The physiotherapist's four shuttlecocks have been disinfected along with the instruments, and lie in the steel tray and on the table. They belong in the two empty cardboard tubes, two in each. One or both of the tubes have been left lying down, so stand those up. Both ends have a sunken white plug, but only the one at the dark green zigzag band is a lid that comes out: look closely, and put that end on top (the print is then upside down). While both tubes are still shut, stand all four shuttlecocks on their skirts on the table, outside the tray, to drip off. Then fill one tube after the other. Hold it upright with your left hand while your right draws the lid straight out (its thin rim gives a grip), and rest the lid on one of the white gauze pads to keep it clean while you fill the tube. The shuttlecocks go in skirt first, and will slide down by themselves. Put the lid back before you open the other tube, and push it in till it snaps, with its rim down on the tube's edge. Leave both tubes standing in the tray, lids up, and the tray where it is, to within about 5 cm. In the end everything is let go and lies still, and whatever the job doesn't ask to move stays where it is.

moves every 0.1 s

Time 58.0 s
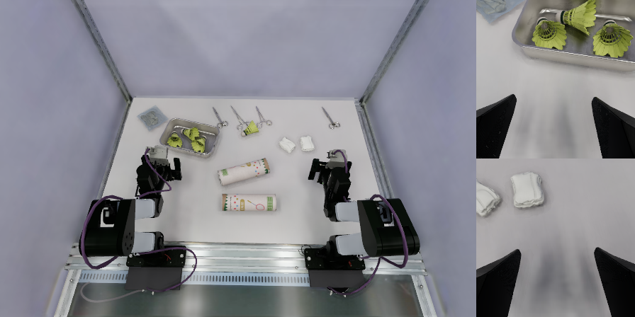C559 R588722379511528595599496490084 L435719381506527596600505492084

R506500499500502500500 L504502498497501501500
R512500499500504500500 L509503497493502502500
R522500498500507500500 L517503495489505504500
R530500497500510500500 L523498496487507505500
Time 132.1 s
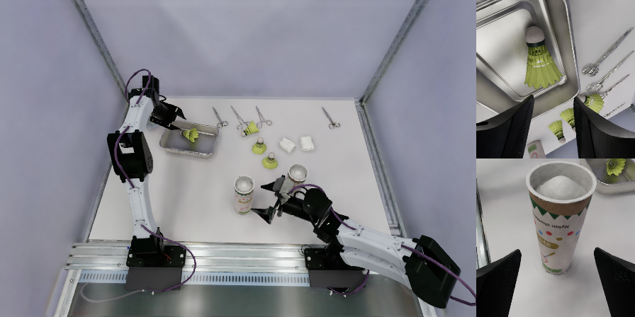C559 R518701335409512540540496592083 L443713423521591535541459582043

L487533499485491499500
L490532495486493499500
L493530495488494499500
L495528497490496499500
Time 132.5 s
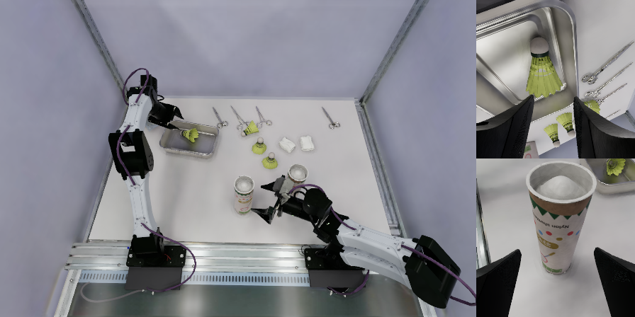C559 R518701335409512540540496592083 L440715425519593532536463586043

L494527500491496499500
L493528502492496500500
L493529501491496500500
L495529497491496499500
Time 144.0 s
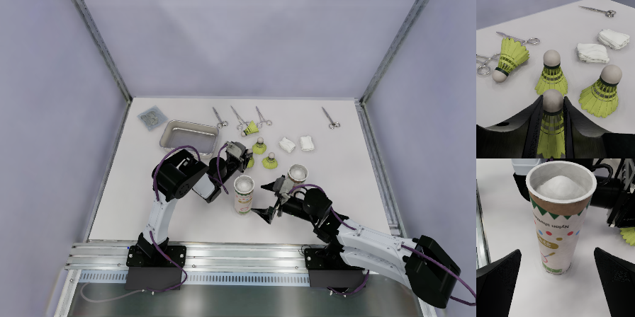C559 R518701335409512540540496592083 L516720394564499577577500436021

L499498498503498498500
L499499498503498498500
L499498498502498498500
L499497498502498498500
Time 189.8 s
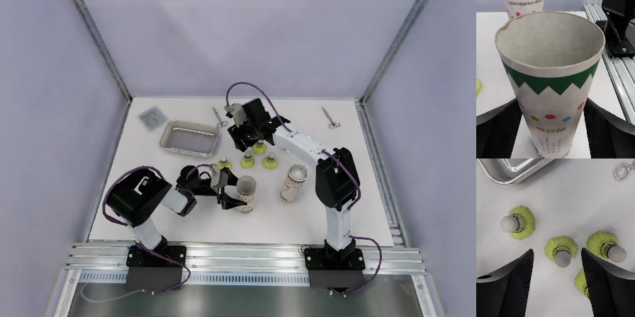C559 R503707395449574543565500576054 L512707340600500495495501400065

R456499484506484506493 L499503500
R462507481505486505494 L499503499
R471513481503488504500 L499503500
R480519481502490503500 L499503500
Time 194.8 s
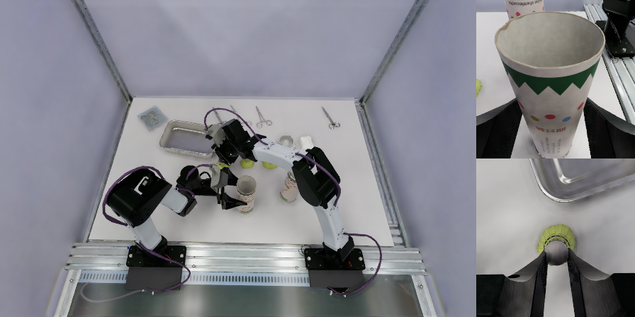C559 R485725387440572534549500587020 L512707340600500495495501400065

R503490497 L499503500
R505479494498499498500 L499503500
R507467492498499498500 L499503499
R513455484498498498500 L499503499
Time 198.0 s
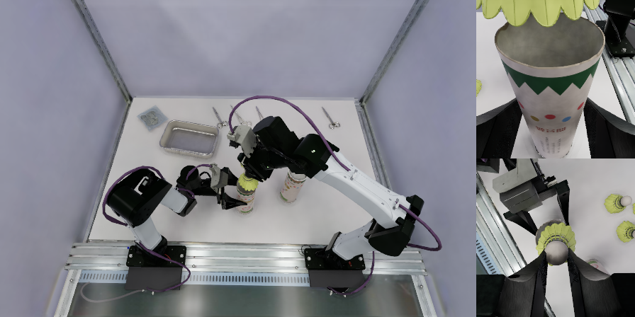C559 R510669342438573529543500590020 L512707340600500495495501400065

R504501497 L499503499
R504500497 L499503499
R504500497 L499503499
R505500497 L499503500
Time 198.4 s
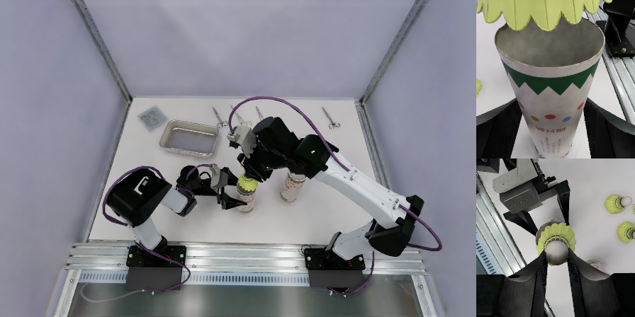C559 R510669342438573529543500590020 L512707340600500495495501400065

R504499497 L499503500
R503498498 L499503499
L499503500
L499503499
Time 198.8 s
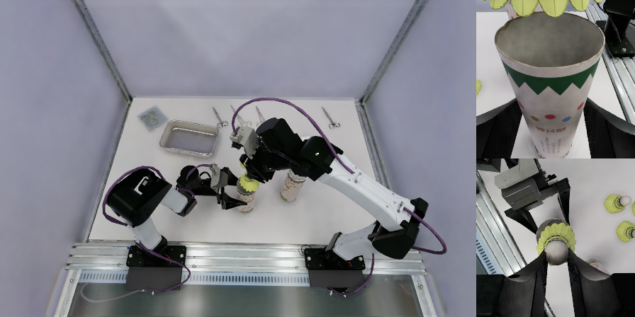C559 R511669341437572530543500590020 L512707340600500495495501400065

R500503501 L499503499
R500502501 L499503499
L499503500
L499503499
L499503499
R497502502 L499503499
R495503503 L499503499
R493505503500499501500 L499503499
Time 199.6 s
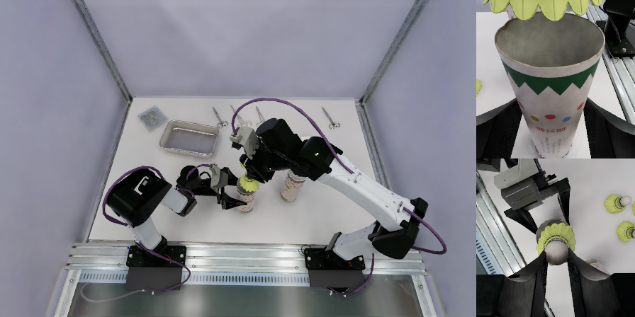C559 R511669341437572530543500590020 L512707340600500495495501400065

R491507503 L499503499
R492510502 L499503499
R493512501499499498500 L499503499
R494511500 L499503499
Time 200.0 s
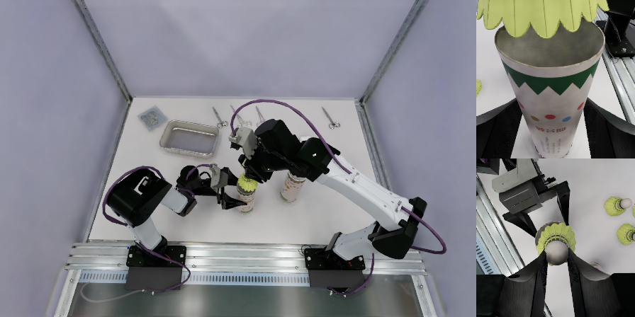C559 R510670342437571530543500590020 L512707340600500495495501400065

R495509500 L499503499
R496508500 L499503499
R497507500 L499503500
R497507500 L499503499
R497507500 L499503499
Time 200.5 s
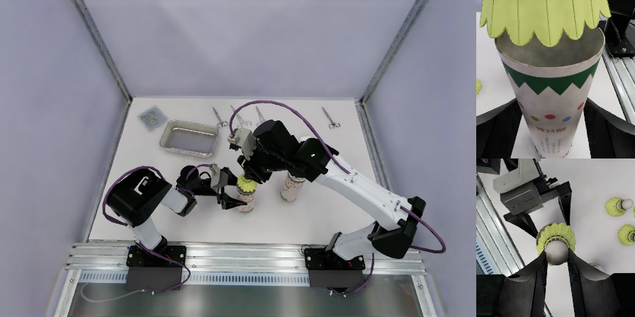C559 R509671342437571530542500591020 L512707340600500495495501400065

R497507500 L499503499
R498505500 L499503499
L499503499
L499503499
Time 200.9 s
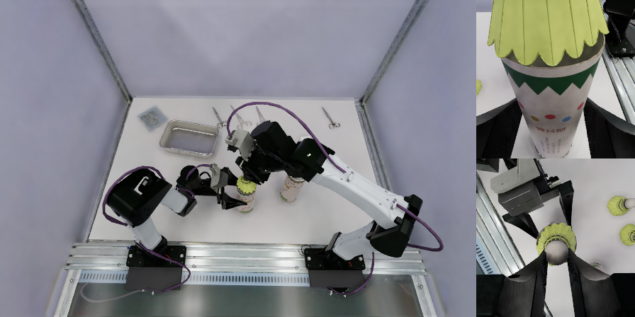C559 R508673342438573529542500591020 L512707340600500495495501400065

L499503499
L499503499
L499503499
L499503499
R500501500 L499503499
R500504500 L499503499
R500507500 L499503499
R501508500 L499503499
R501504500 L499503499
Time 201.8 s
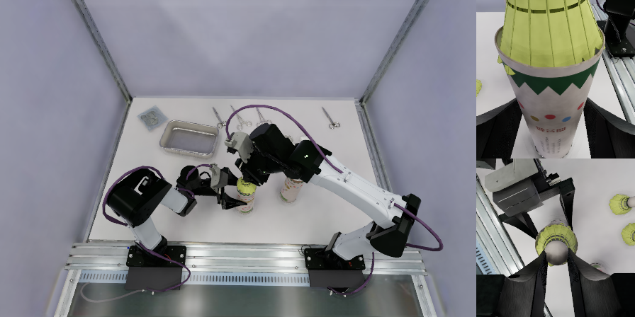C559 R508676342439574528542500591020 L512708340600500495495501400065

L499503500
R501495500 L499503499
R501494500 L499503499
R502495499 L499503499
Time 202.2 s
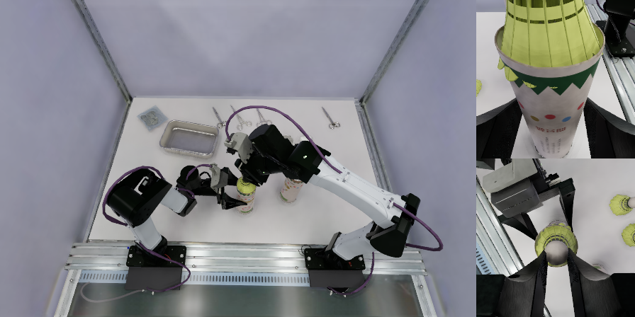C559 R508676342438573528542500591020 L512708340600500495495501400065

R502495499 L499503499
R502496499 L499503499
R501497500 L499503500
L499503499
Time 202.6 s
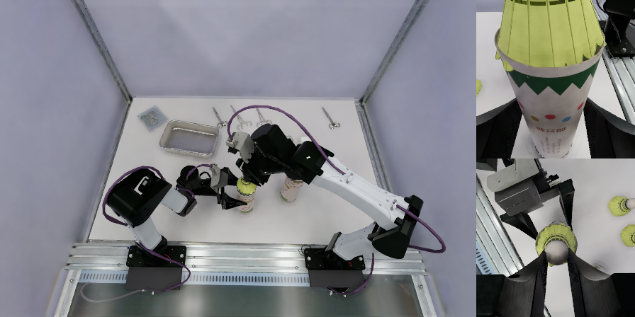C559 R508675341437572529542500591020 L512708340600500495495501400065

L499503499
L499503499
L499503499
L499503499
R500506501 L499503499
R499511501 L499503499
R499516501 L499503499
R500517501 L499503499
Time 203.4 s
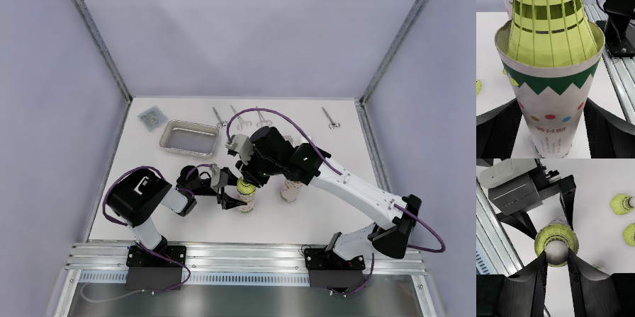C559 R509679341438574528542500591020 L512708340600500495495501400065

R500510501 L499503499
R500504501 L499503499
R500498501501500503509 L499503499
R501497500501500502509 L499503499
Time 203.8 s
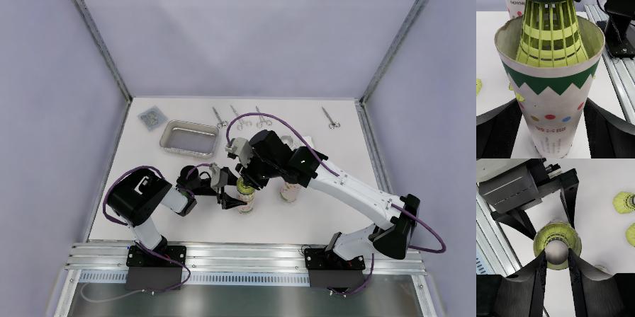C559 R509682341439574528542500591025 L512708341600500496496500400065

R504496497499500500534 L500502499
R507495494498499497528 L500502498
R504480497499497499520 L500502498
R499465500500495501500 L500502498
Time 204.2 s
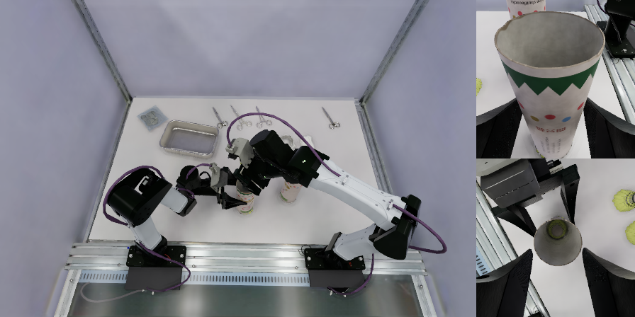C559 R509680341439574528541499591056 L512708341600500496496500400065

R497464516502497504500 L500502498
R497478530501499503500 L500502498
R502498534498501500500 L500502498
R502507538498503499500 L500502498
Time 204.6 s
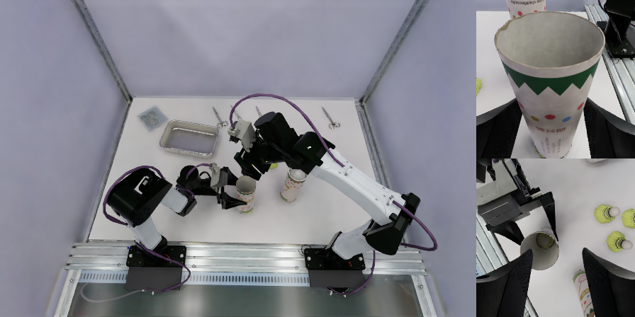C559 R509672351437570532543497590056 L512708341600500496496500400065

R500507538499503501500 L500502498
R500504541500504503500 L500502498
R497498533501502505500 L500502498
R494502533502502506500 L500502498
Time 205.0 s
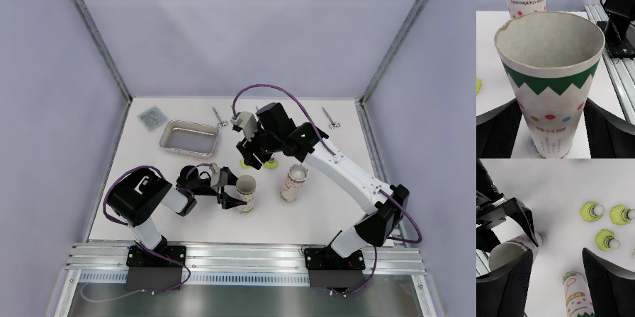C559 R511676361440572535548497588056 L512708341600500496496500400065

R494507533503503506500 L500502498
R494514539503504506500 L500502498
R496516531501503504500 L500502498
R497528527499503502494 L500502498
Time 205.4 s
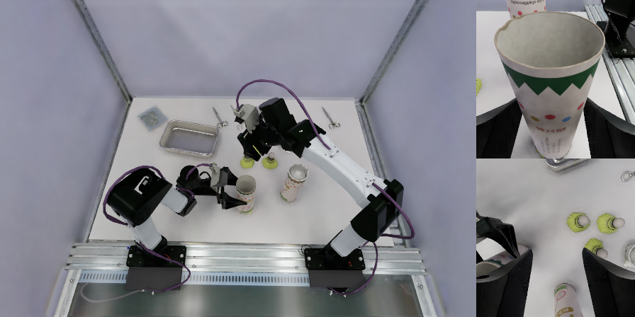C559 R511679371439568541553496585055 L512708341600500496496500400065

R497534524498502502494 L500502498
R498540525499503502495 L500502498
R498532522499502502500 L500502498
R498533522499503502500 L500502498
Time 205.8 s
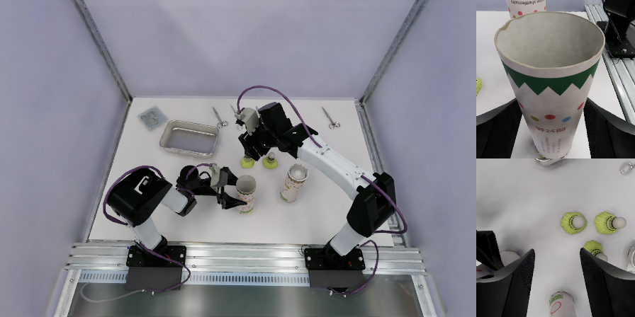C559 R512689376441569542556497583051 L512708341600500496496500400065

R498532523500503502500 L500502498
R500538526499504502500 L500502498
R501533522498503502500 L500502498
R502534519498503501500 L500502498
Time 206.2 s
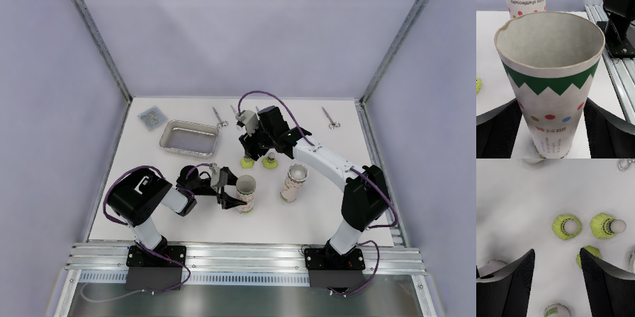C559 R513699383443569544559497581051 L512708341600500496496500400065

R501529515498503501500 L500502498
R501528514498503501500 L500502498
R502529513497503501500 L500502498
R503526511497503500500 L500502498
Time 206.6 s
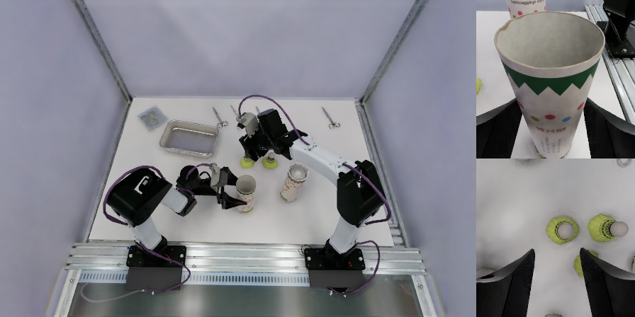C559 R514706386444570545561497579051 L512708341600500496496500400065

R504523508497502500500 L500502498
R503519506497502500500 L500502498
R503518505496502500500 L500502498
R503518504496502500500 L500502498
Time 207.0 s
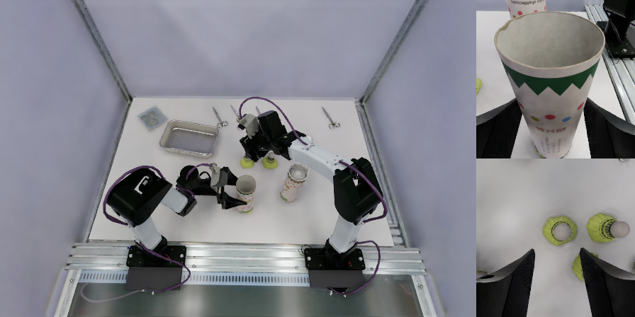C559 R514709387445570545561497579051 L512708341600500496496500400065

R504519504496502500500 L500502498
R504519503496502500500 L500502498
R504518502496502500500 L500502498
R503515502496501500500 L500502498
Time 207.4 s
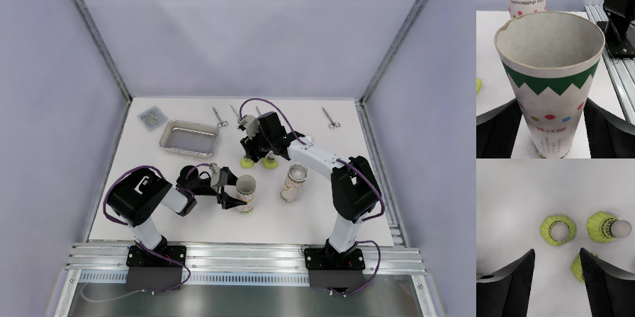C559 R515712388446571545562497578051 L512708341600500496496500400065

R502513501496501500500 L500502498
R502511501496501500500 L500502498
R502509501497501500500 L500502498
R502508501497501500500 L500502498
R502508501497501500500 L500502498
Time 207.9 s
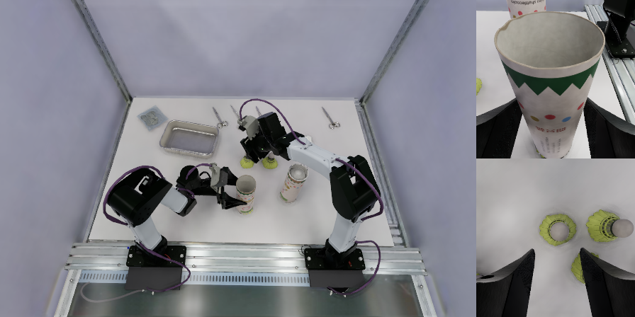C559 R515713388447572545562498578051 L512708341600500496496500400065

R501508501497501500500 L500502498
R500505500 L500502498
L500502498
R498498499 L500502498
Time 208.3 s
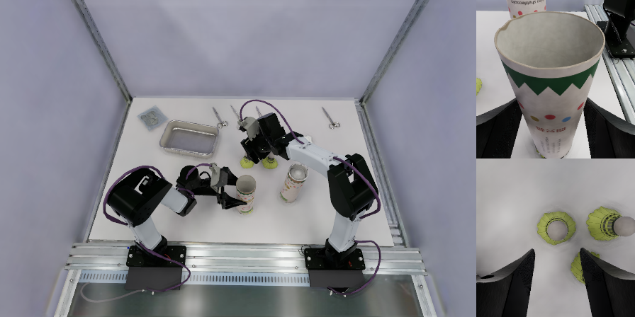C559 R516716388448573544563499578051 L512708341600500496496500400065

R498497499 L500502498
R498497499 L500502498
R499497499 L500502498
R499497500 L500502498
